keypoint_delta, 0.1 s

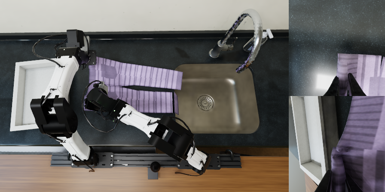R -289 807 178, -79 56 24, 58 82 -2, 11. L -297 799 398, -7 91 40, 100 7 1, 11. Camera 915, -3 97 24, 100 3 0

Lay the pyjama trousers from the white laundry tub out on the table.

R468526494513522498501502497 L474543503485505485508506486
